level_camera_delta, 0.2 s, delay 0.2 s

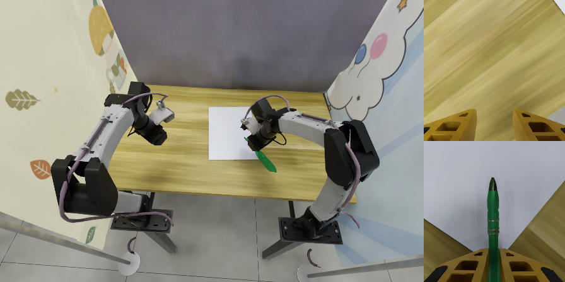R 181 768 496, -16 96 21, 79 0 61, 6. L -194 663 464, 20 95 23, 76 0 -65, 28. Camera 831, 1 83 56, 100 -1 0

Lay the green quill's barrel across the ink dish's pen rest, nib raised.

R581486594509558503495 L500500500500500500501
